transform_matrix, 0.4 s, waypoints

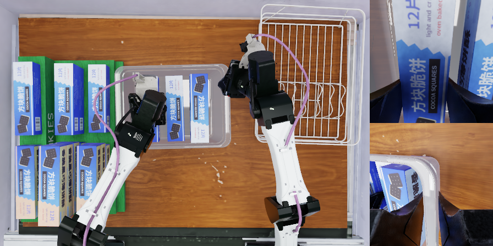R 562 -110 109, 44 40 -81, 3 -90 -42, 17. L 477 118 44, 47 2 -88, 4 -100 -1, 52. Camera 452 8 971, -2 0 -100, 2 -100 0
right matrix: 0.897 0.034 0.441 0.562 -0.160 -0.905 0.395 -0.110 0.413 -0.425 -0.806 0.109; gripper: 0.017
left matrix: 0.879 0.037 0.475 0.477 0.028 -0.999 0.025 0.118 0.475 -0.009 -0.880 0.044; gripper: 0.052

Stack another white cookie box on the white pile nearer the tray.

right matrix: 0.899 0.022 0.437 0.561 -0.162 -0.911 0.379 -0.110 0.406 -0.412 -0.816 0.106; gripper: 0.000
left matrix: 0.879 0.053 0.475 0.471 0.040 -0.998 0.039 0.127 0.476 -0.015 -0.879 0.129; gripper: 0.011
